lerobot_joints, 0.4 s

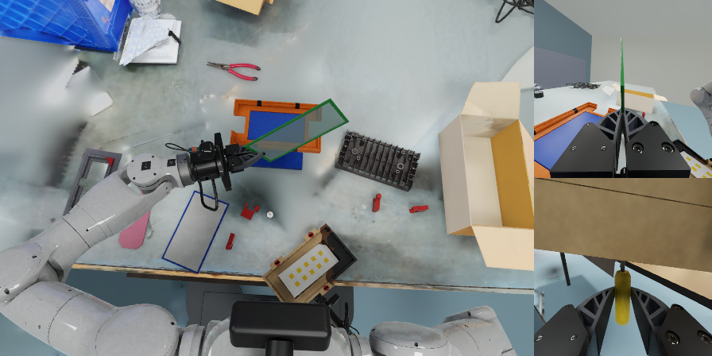R joints -78 -37 -28 -97 -2 -33 -67, 118 -76 -67, 73 65 -22, 68 -72 13, 22. L joints 37 -21 -13 -105 -78 -12 -38, 415 51 246, 28 -96 -1, -95 -28 14, 3. Camera 99 18 1038, 31 2 -95, 5 -100 0
{"right_j1.pos": -77.9, "right_j2.pos": -36.9, "right_j3.pos": -27.9, "right_j4.pos": -97.3, "right_j5.pos": -1.7, "right_j6.pos": -32.5, "right_j7.pos": -66.9, "right_grip.pos": 24, "left_j1.pos": 36.6, "left_j2.pos": -21.1, "left_j3.pos": -12.9, "left_j4.pos": -105.3, "left_j5.pos": -77.7, "left_j6.pos": -12.3, "left_j7.pos": -37.6, "left_grip.pos": 4}

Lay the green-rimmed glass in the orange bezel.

{"right_j1.pos": -77.9, "right_j2.pos": -36.9, "right_j3.pos": -27.9, "right_j4.pos": -97.3, "right_j5.pos": -1.7, "right_j6.pos": -32.5, "right_j7.pos": -66.9, "right_grip.pos": 0, "left_j1.pos": 34.3, "left_j2.pos": -24.9, "left_j3.pos": -14.5, "left_j4.pos": -97.9, "left_j5.pos": -55.7, "left_j6.pos": -24.5, "left_j7.pos": -30.2, "left_grip.pos": 0}
